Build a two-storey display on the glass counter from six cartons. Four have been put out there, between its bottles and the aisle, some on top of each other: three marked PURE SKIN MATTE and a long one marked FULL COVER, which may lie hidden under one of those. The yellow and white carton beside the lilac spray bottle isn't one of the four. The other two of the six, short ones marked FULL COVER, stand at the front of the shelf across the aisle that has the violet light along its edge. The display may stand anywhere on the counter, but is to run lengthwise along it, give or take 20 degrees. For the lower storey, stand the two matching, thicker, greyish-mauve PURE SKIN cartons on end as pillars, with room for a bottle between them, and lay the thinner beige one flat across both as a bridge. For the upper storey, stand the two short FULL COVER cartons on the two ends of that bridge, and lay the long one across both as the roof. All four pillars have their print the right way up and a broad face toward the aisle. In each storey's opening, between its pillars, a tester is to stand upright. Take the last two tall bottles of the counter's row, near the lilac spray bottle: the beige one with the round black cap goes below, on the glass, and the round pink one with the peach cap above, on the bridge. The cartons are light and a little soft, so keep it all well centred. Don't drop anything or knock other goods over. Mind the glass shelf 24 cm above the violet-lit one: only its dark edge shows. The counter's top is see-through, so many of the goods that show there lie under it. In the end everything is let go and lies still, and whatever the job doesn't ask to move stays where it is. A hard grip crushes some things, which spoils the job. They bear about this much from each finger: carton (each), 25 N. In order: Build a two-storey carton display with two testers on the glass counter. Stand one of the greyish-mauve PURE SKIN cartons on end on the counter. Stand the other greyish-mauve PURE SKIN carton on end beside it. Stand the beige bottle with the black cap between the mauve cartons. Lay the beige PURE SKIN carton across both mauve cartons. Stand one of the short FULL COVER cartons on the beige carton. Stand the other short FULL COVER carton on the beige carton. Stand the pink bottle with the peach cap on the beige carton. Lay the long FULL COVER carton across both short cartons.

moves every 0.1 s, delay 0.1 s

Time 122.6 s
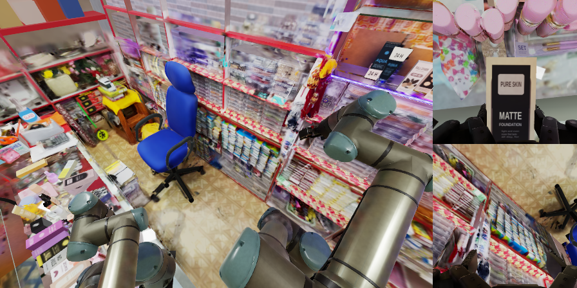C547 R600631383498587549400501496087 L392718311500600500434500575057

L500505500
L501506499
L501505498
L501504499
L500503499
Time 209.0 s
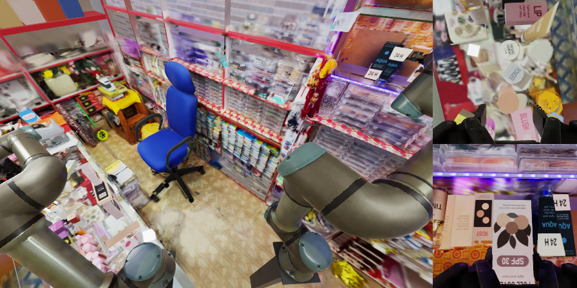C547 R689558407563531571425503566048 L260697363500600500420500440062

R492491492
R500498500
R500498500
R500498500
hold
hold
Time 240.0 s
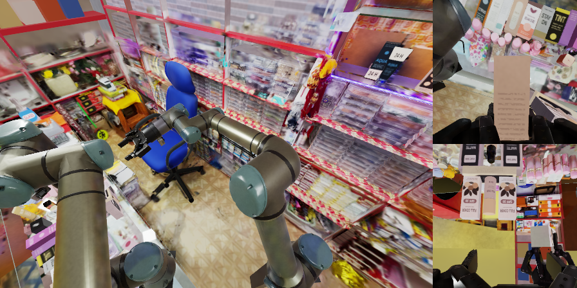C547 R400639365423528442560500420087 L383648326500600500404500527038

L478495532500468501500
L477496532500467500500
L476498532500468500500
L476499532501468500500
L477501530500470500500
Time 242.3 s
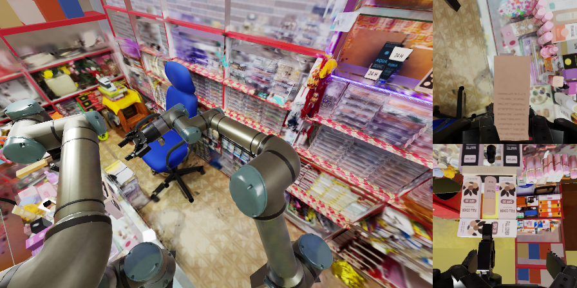C547 R400639365423528442560500420087 L362655352500600499420500439038

L500503500
L500502500
hold
L501501500500500500518
L500501500500500500518
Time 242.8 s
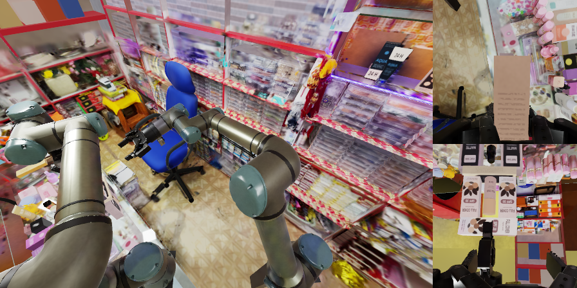C547 R400639365423528442560500420087 L362656352500600499420500439045

L500501500500500500517
hold
hold
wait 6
L500492500
L500484500
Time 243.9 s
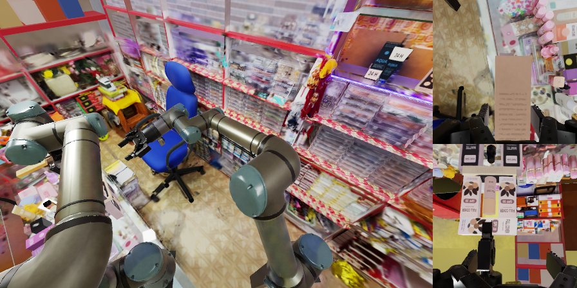C547 R400639365423528442560500420087 L362656352500600499420500439056

L500468500
L500459500
L500450500500500500532
L500447500500500500532
L500465500500500500531
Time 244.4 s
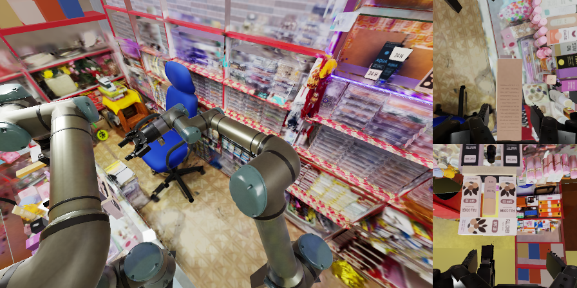C547 R400639365423528442560500420087 L362637352500600500420500439069

L500485501500500500518
L500501500500500500505
hold
hold
hold
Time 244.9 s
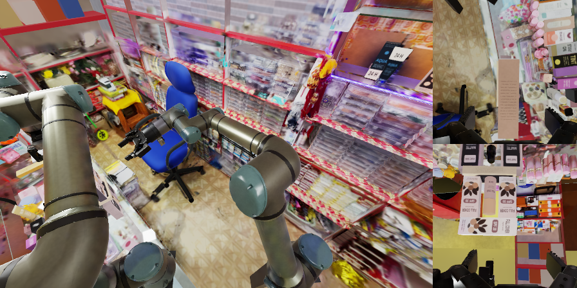C547 R400639365423528442560500420087 L362633352500600500420500439088

hold
hold
hold
hold
hold
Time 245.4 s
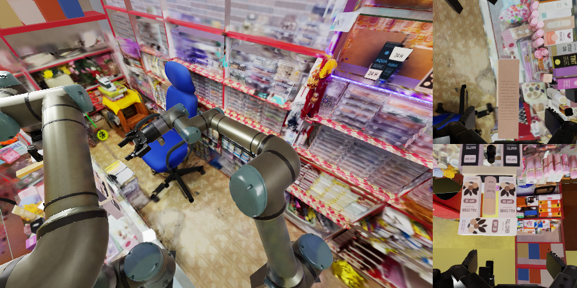C547 R400639365423528442560500420087 L362633352500600500420500439088

hold
hold
hold
hold
hold
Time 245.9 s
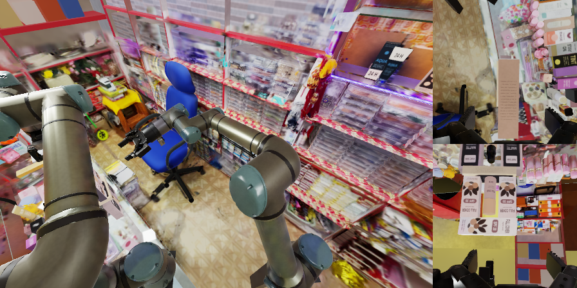C547 R400639365423528442560500420087 L362633352500600500420500439088

done
